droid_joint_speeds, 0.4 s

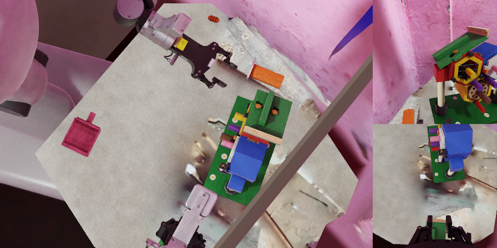R joints 114 57 -116 -90 50 33 61, 461 -203 238, 10 45 -89, 98 -20 0, 23. L joints 12 33 28 -114 -25 11 22, 443 145 101, 94 -22 -26, -24 -97 -2, 40. Camera 459 -202 1343, -5 17 -98, 96 29 0

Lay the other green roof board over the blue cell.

[-0.12, 0.23, -0.09, -0.06, -0.08, -0.23, -0.09, 0.65, 0.00, 0.00, 0.00, 0.00, 0.00, 0.00, 0.00, 0.42]
